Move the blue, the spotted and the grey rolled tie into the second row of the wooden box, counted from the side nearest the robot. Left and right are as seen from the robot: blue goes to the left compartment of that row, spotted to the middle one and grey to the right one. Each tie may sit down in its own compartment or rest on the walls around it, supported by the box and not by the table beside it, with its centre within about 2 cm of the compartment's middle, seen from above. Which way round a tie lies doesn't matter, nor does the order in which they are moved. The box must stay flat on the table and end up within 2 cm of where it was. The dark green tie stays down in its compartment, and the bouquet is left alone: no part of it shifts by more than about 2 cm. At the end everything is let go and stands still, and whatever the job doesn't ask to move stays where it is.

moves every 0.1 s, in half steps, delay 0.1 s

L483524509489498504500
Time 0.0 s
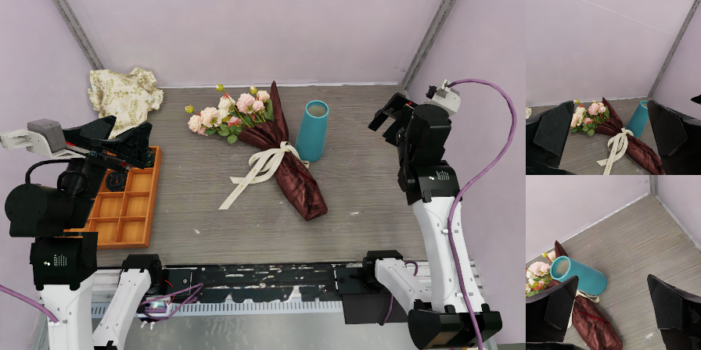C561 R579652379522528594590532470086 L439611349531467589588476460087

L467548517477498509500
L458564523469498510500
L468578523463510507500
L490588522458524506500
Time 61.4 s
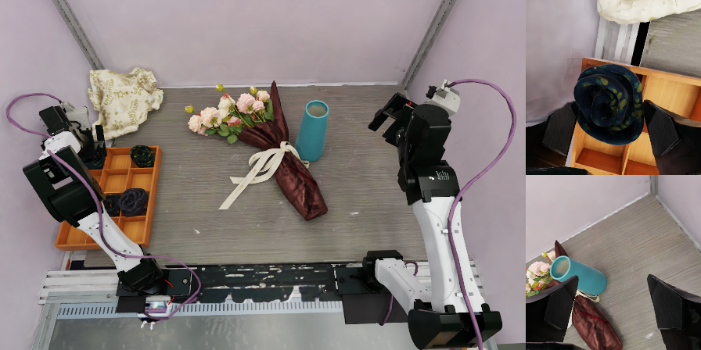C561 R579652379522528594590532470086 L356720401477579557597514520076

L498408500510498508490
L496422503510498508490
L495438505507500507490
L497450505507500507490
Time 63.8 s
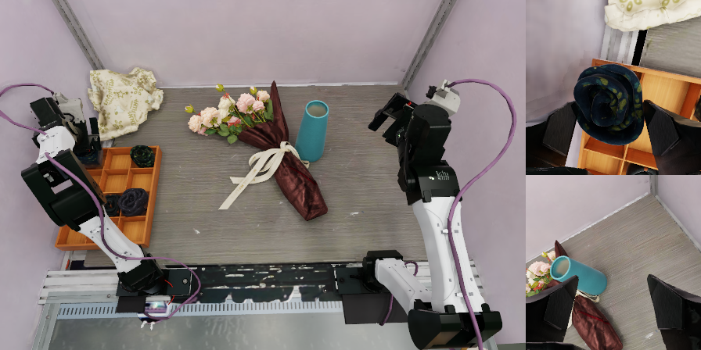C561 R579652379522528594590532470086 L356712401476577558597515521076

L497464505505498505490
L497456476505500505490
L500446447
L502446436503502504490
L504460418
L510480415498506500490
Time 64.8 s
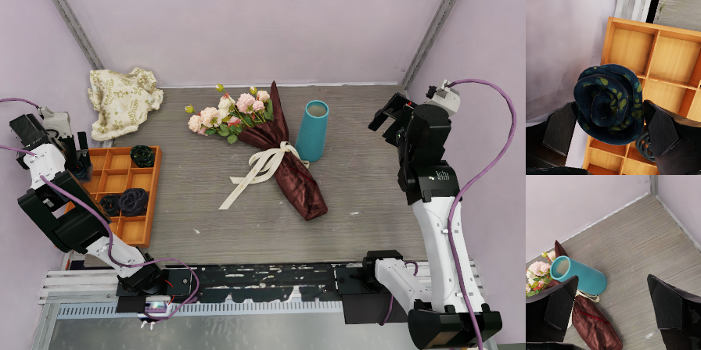C561 R579652379522528594590532470086 L355706381474577559596516522076

L517500411498510498490
L517502423498510498490
L519506433497510496490
L520508445497510496490
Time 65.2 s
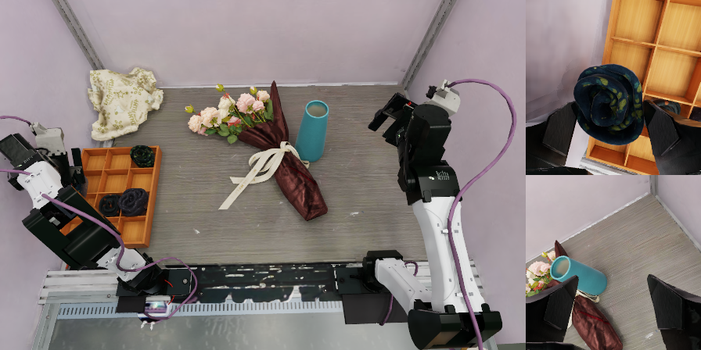C561 R579652379522528594590532470086 L355705367474577558596516521076

L520508457497510496490
L520516469497508496490
L518520480497508496490
L516522487499506494490
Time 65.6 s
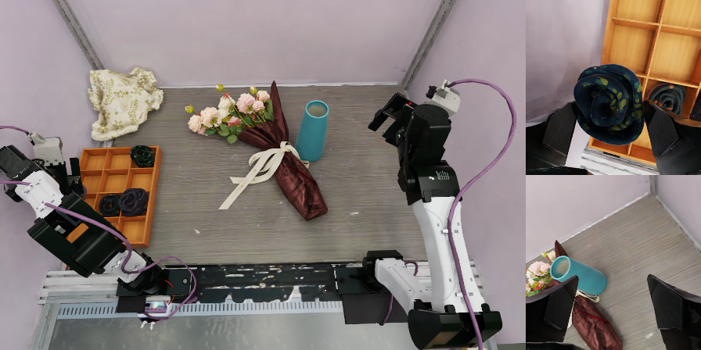C561 R579652379522528594590532470086 L355706361475578558597516520076

L512522489499506496490
L508518490
L509520492
L505516495
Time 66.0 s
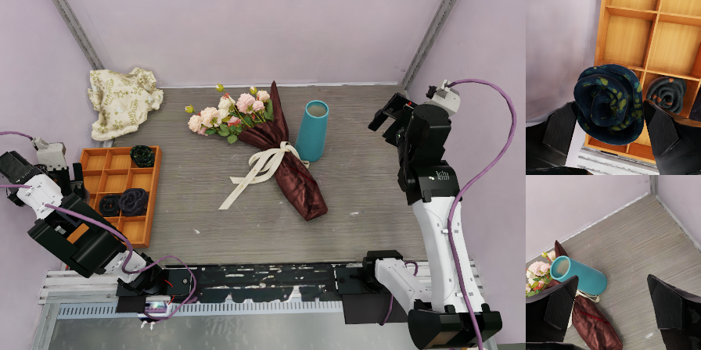C561 R579652379522528594590532470086 L357710358478579557597514518076

L504508499
L503502504
L501498506
L501496506
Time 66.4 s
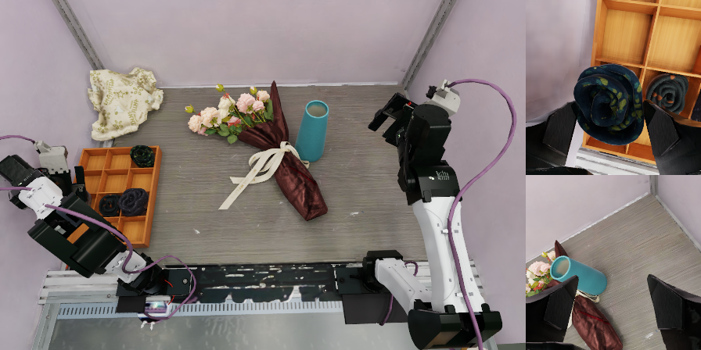C561 R579652379522528594590532470086 L357711358478579557597514518076

L503498504
L505498503
L505498503
L505498503
L503498504
L505498503
L503498504
L502498502
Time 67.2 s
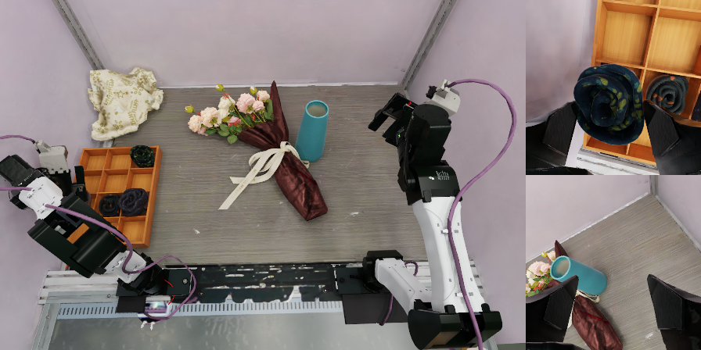C561 R579652379522528594590532470086 L357711358478579557597514517076

L502498502
L502498502
hold
L502498502
L502498502
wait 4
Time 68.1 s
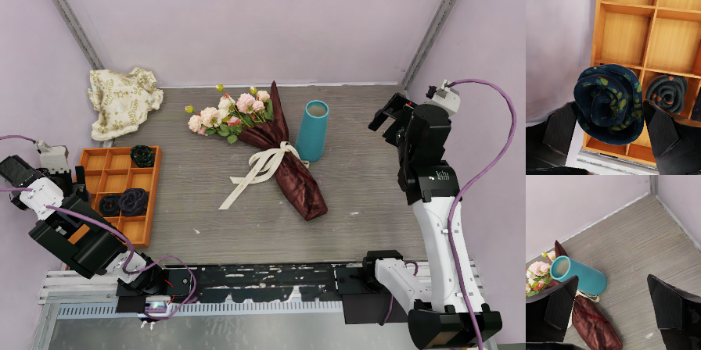C561 R579652379522528594590532470086 L357711358479578558598514517076

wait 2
L500508500
L500518500
L500524500
L498526500
L496526503
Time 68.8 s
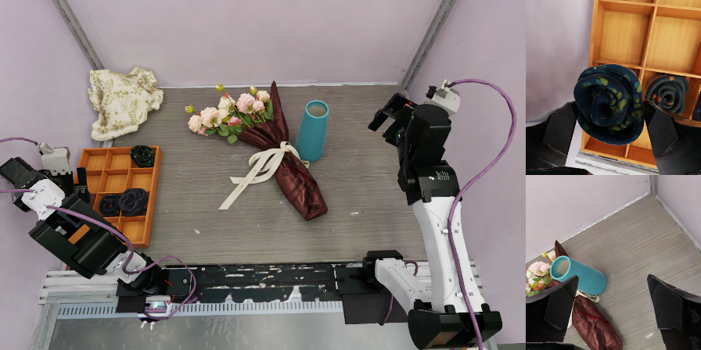C561 R579652379522528594590532470086 L358713358479578558598514517076

L494526503
L496528503
L496530503
L498526502
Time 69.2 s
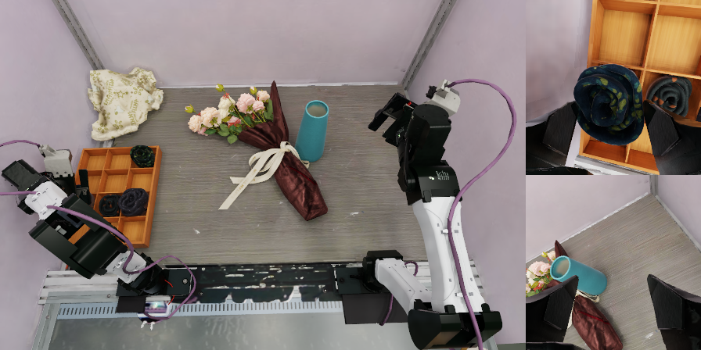C561 R579652379522528594590532470086 L358715358478578559597515517076

L498528502
L498528502
L498526502
L498522500
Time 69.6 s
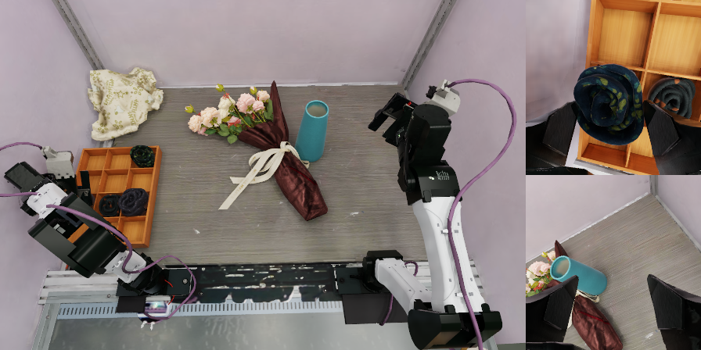C561 R579652379522528594590532470086 L357717358478577559597515517076

L498518500
L498514500
L500516500
L502516500
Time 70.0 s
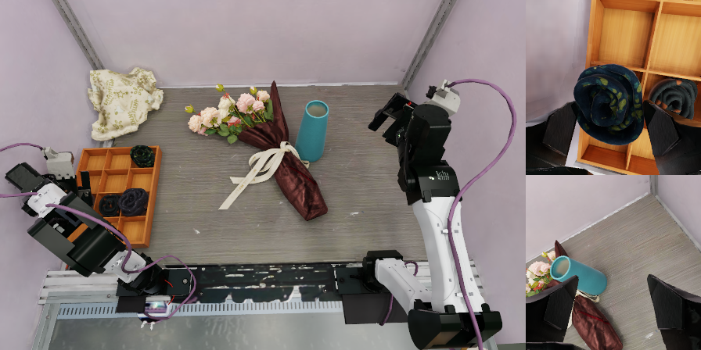C561 R579652379522528594590532470086 L357718358477577559597516517076

L502516500
L502516500
L502516500
L502516500
L502516500
L502516500
L502516500
L502514500
L502508500
hold
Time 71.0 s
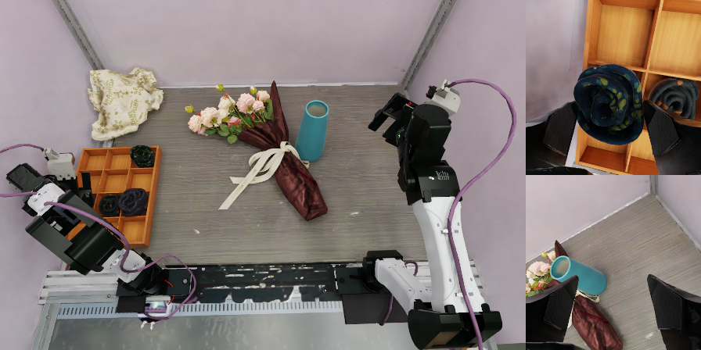C561 R579652379522528594590532470086 L357720358479578558598514517076

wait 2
L500512500
L500526500
L500526500
L500518500
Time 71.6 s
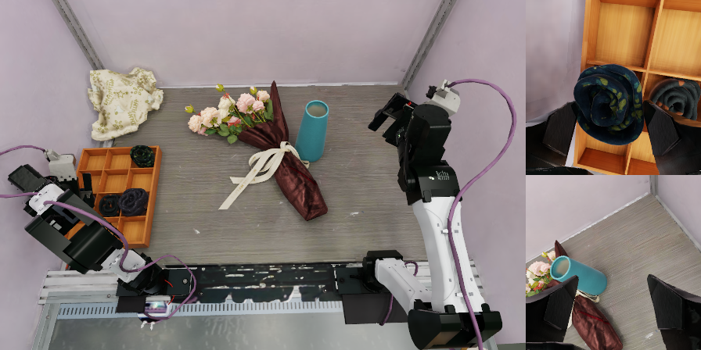C561 R579652379522528594590532470086 L357722358479578558598514517076

L498504502500500502514
L500502500500500500511
L500502500500500500511
hold
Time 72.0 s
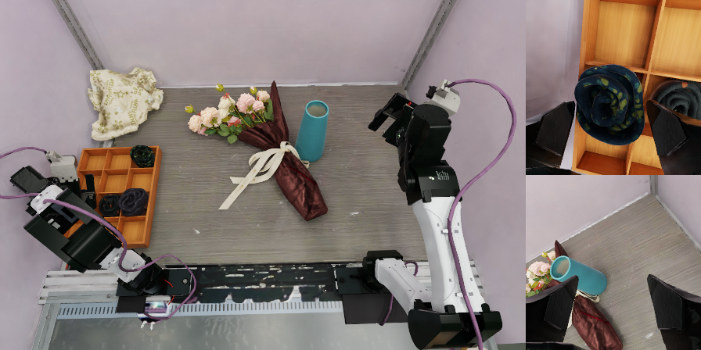C561 R579652379522528594590532470086 L357723358478578559598515517085

L502504500
L502504500
L502504500
L504464499
L506424499
L512384498
L514354499
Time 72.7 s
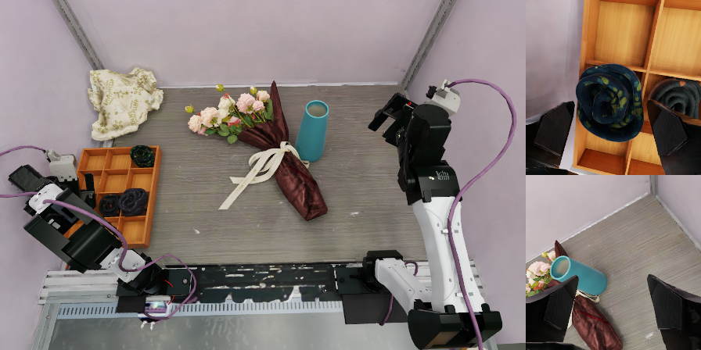C561 R579652379522528594590532470086 L357720358479578558598514517086

L551360490501504494500
L589384478497508484500
L629410473493512475500
L648420473494514471500
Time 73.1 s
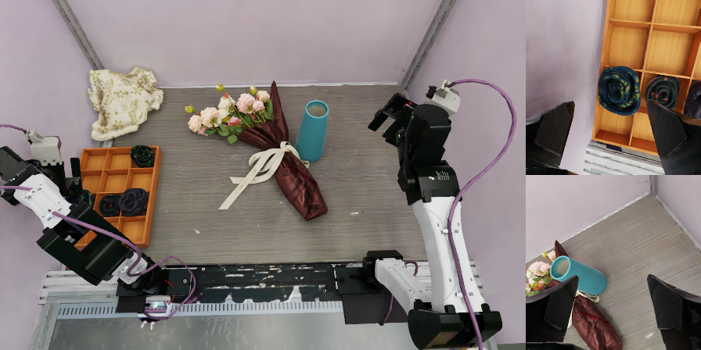C561 R579652379522528594590532470086 L359698359477575562597517515086

L616444477495510474500
L575468479494504479500
L541490482493498483500
L524500489493498487500
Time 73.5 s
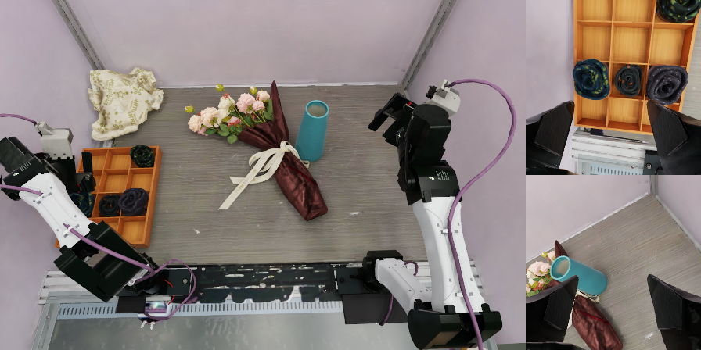C561 R579652379522528594590532470086 L373690357487577562599510509086

L517496495496498491500
L514492497499498494500
L514492497499498494500
L512492498499498494500
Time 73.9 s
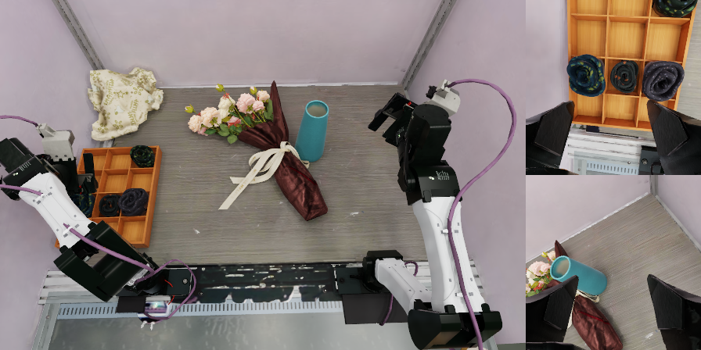C561 R579652379522528594590532470086 L374691356488578561599508509086

L512492498499498494500
L512492498
L512492498
L512492498
L512490500
L508492500
L506496501
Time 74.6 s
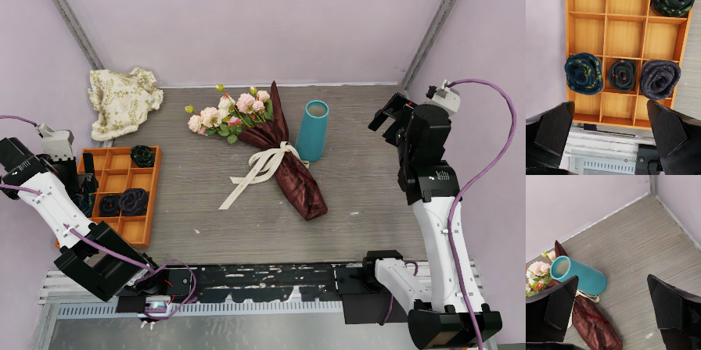C561 R579652379522528594590532470086 L375690355489579561599506510086

L504498501
L504498501
hold
hold
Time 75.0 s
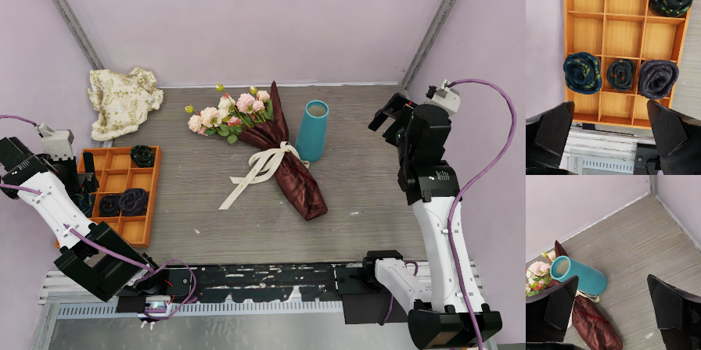C561 R579652379522528594590532470086 L376690355489579560599505510086

hold
hold
hold
hold
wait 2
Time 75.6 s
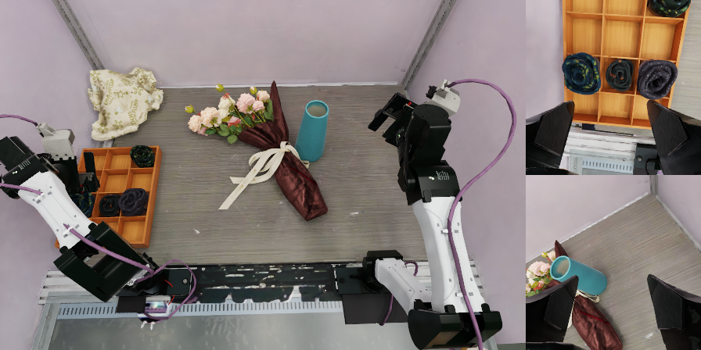C561 R579652379522528594590532470086 L376690355490579560599505510086

hold
hold
hold
hold
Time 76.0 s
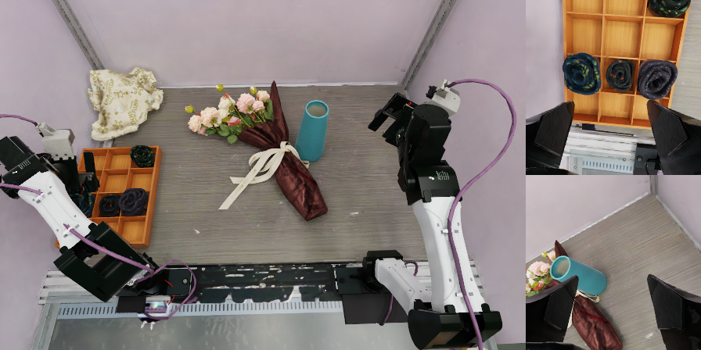C561 R579652379522528594590532470086 L376690355490579560599505510086

hold
hold
hold
hold
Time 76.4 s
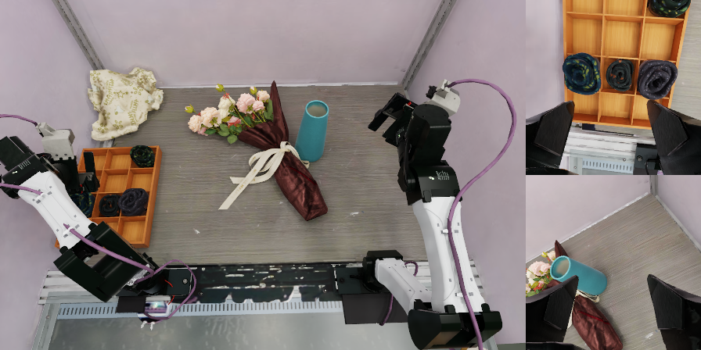C561 R579652379522528594590532470086 L376690355490579560599505510086

hold
hold
hold
hold
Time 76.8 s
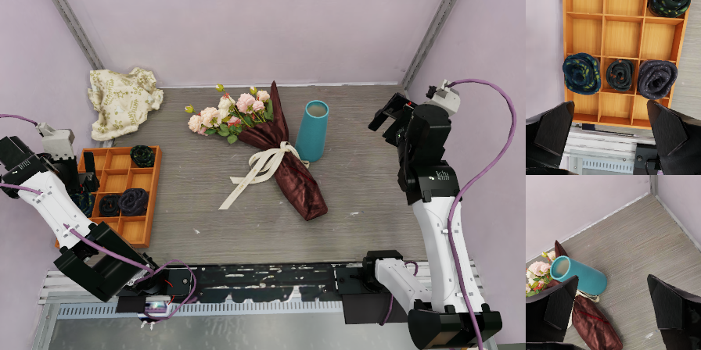C561 R579652379522528594590532470086 L376690355490579560599505510086

done
